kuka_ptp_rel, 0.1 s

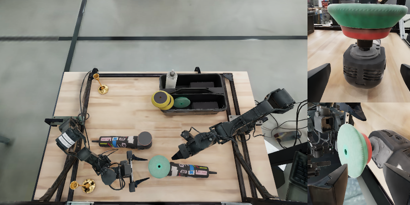R joints 25 81 38 13 1 88, -169 -90 154, -35 80 -49, 24 -43 -87, 40. L joints -45 128 44 72 -52 -9, -215 50 77, 13 -99 -11, -99 -13 0, 80. Camera -304 6 1040, 42 1 -91, 0 -100 -1

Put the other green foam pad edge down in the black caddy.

R: PTP_REL {A1 -0.01, A2 -0.05, A3 0.09, A4 -0.09, A5 -0.16, A6 0.11}
R: GRIP(40.7)
L: GRIP(80.6)
